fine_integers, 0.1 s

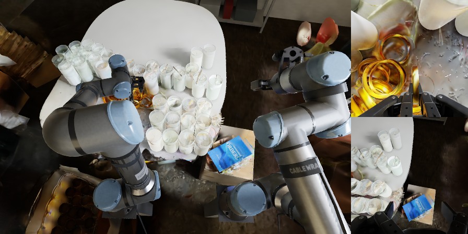R 370 -332 429, 49 1 -87, 0 -100 -1, 88. L 527 277 98, 0 0 -100, -99 -11 0, 12. Camera -88 -9 1011, 49 3 -87, 3 -100 -2
36986,-33237,42937,-30255,87,-7965,8758,52650,27747,9763,-23403,20952,-13,1185

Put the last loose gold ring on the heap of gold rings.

36986,-33238,42939,-30255,86,-7966,8760,52812,27905,9145,-23424,20953,-8,0
